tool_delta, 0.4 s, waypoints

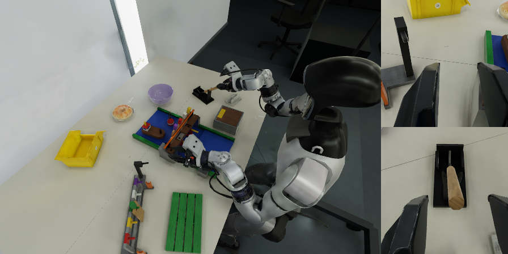R 143 549 714, -56 53 64, 75 -1 66, 42. L -60 562 356, -91 22 34, 35 -2 94, 26. Camera 701, 0 77 64, 100 0 0

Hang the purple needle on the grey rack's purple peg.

R500500500500500500499 L488618509482507505502
